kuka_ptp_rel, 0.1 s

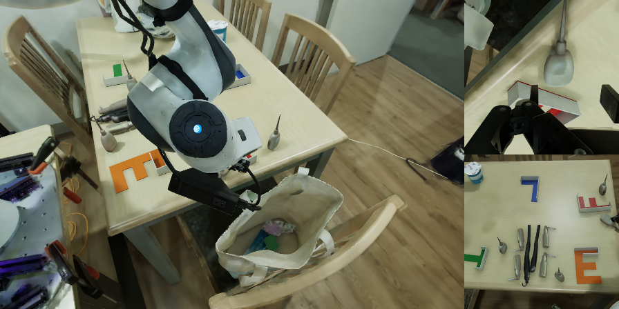R joints -39 29 23 -132 58 158 -112, 519 -82 81, 28 43 -86, -66 73 15, 67. Camera 353 -426 584, 31 54 -78, 87 -50 0

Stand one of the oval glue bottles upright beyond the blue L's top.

PTP_REL {A1 0.31, A2 1.58, A3 0.29, A4 0.88, A5 0.42, A6 0.93, A7 -0.50}
GRIP(67.5)
